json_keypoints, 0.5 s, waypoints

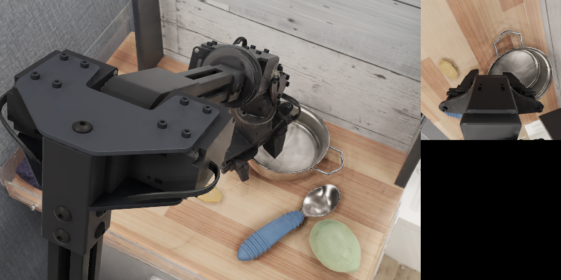R 342 9 26, 9 -3 -100, 91 -40 10, 40. Camera -7 -115 606, 50 26 -83, 46 -89 0
{"arm": {"points": [331.6, 12.8, 145.8, 314.9, 20.7, 23.4, 370.0, -3.2, 29.2]}}

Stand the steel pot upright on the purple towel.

{"arm": {"points": [331.9, 11.8, 145.7, 333.6, 11.7, 25.3, 351.9, 3.7, 27.2]}}
